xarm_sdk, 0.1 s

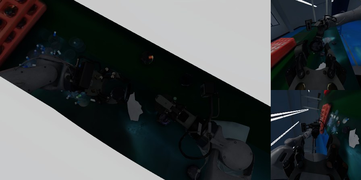R 402 -58 223, 13 99 -1, 17 -3 -98, 80. L 373 32 222, 26 -96 11, -95 -28 -17, 52. Camera 249 -72 933, 20 11 -97, 51 -86 0
right.set_servo_cartesian([402.5, -57.9, 222.9, -90.7, -10.0, -7.5])
right.set_gripper_position(561)
left.set_servo_cartesian([372.9, 31.9, 222.2, -57.3, -78.6, 163.2])
left.set_gripper_position(367)

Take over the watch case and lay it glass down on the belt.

right.set_servo_cartesian([399.1, -52.4, 224.0, -88.2, -9.1, -7.3])
right.set_gripper_position(568)
left.set_servo_cartesian([372.9, 30.7, 226.4, -47.8, -76.7, 154.0])
left.set_gripper_position(215)
